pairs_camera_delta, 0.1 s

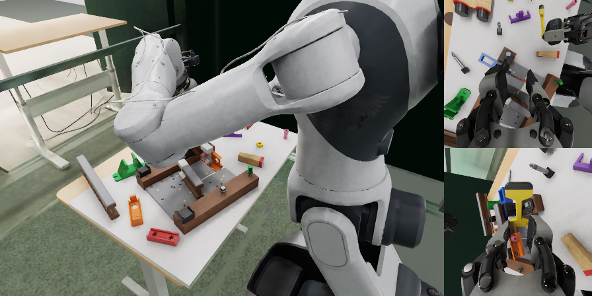R 34 -120 1041, -78 33 54, 63 44 64, 25. L -80 -152 950, 34 35 87, 92 4 -38, 24. Camera 698, 0 -80 -60

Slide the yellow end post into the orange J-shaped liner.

R: position x=-24 y=+5 z=-19 rotation rx=+8.1 ry=-4.7 rz=+1.4 grip=-25 | L: grip=-2
